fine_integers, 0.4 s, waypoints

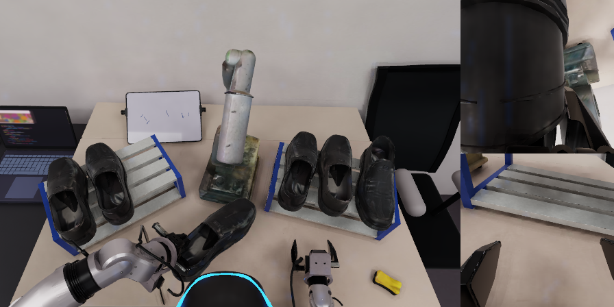R 274 -255 56, 97 -11 -22, -8 -99 15, 86. L 238 90 187, 52 -35 -78, 64 76 9, 7. Camera 1 3 837, 61 -3 -79, -2 -100 2
27402,-25472,5563,23274,452,18501,8597,23792,9007,18708,8881,23048,-1910,653

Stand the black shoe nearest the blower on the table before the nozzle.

27402,-25478,5571,23271,454,18500,8597,23728,6448,11725,10743,21641,-3912,0
